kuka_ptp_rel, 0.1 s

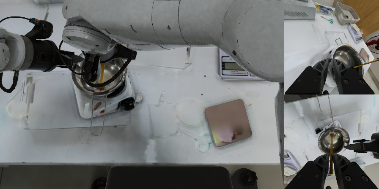R joints -144 99 144 -84 33 -1 50, 421 140 203, 25 10 -96, 22 96 16, 10. L joints 156 22 -132 -97 -105 30 -17, 456 219 122, 33 -57 -75, -45 -80 41, 9. Camera -4 0 943, 41 6 -91, 2 -100 -6

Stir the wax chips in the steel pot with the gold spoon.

R: PTP_REL {A1 -0.95, A2 1.16, A3 -0.13, A4 2.70, A5 -0.05, A6 -1.09, A7 0.68}
R: GRIP(0.0)
L: GRIP(0.0)
